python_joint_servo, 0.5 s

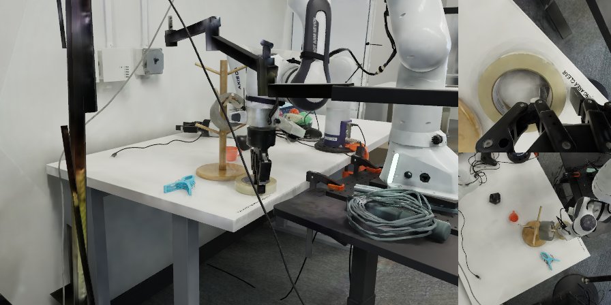R joints 22 18 10 -157 -28 175 4, 294 235 23, 0 1 -100, -82 57 0, 38. Camera -438 1035 391, 71 -66 -25, -68 -73 1
arm.servo_j([0.383, 0.314, 0.179, -2.736, -0.489, 3.053, 0.071])
arm.gripper.move(0.038)

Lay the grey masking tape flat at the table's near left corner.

arm.servo_j([0.121, 0.118, 0.507, -2.795, -0.212, 2.911, -0.141])
arm.gripper.move(0.040)
